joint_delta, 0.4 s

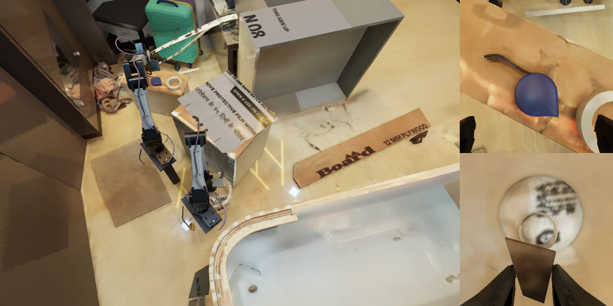R joints 56 160 35 34 14 87, 133 -80 158, 20 -14 -97, -52 -86 2, 26. L joints 64 143 112 -25 0 0, 269 745 423, 25 49 -83, 89 -45 0, 89. Camera -63 -488 1559, 28 34 -90, 77 -63 0

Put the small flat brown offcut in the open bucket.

R518743621711556468495 L500500500500500500501
